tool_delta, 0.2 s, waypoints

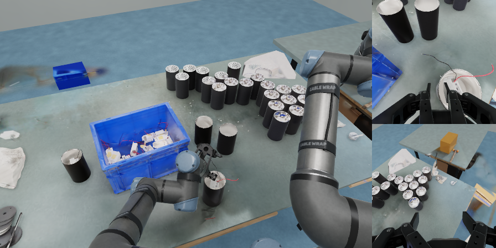R 601 529 756, 31 81 49, 81 4 -59, 88. L 85 934 620, 26 87 43, 85 0 -53, 30. Camera 1103, 0 71 70, 100 0 0

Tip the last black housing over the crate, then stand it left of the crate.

R500500500500500500500 L492500524500500500470
